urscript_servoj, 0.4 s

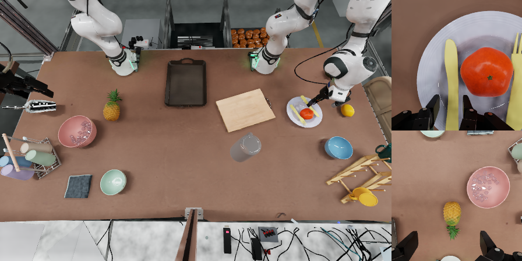R joints 5 -1 -9 -91 0 84 -5, 520 -556 455, -11 0 -99, 4 -100 0, 89. L joints 17 3 16 -153 -2 156 9, 341 758 57, -1 0 -100, 43 -90 0, 37. Camera 824 28 930, -33 -2 -94, 0 100 -2
servoj([0.0850, -0.0139, -0.1541, -1.5875, 0.0060, 1.4656, -0.0887]) # right
rq_move(2) # right
servoj([0.2906, 0.0591, 0.2854, -2.6756, -0.0275, 2.7287, 0.1486]) # left
rq_move(149) # left

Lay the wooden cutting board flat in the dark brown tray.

rq_move(0) # right
servoj([0.2874, 0.0412, 0.2906, -2.6822, -0.0175, 2.7209, 0.1417]) # left
